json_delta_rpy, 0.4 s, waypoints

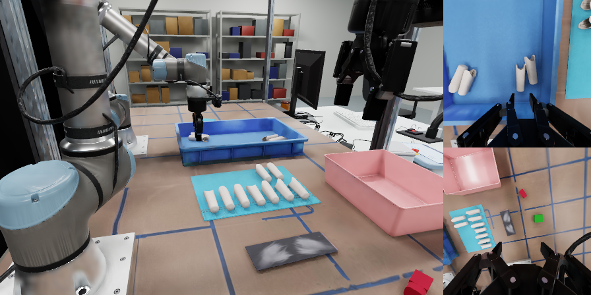R 496 -461 350, -7 1 -100, -21 -98 0, 87. L 338 206 89, 0 0 -100, -1 -100 0, 37. Camera 213 -791 448, 20 90 -37, 98 -22 1

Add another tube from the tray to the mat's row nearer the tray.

{"right": {"position": {"x": 0.1, "y": 0.2, "z": 0.1}}, "left": {"position": {"x": -2.5, "y": 0.6, "z": -63.9}, "rotation": {"roll": 0.0, "pitch": 0.1, "yaw": 0.0}}}
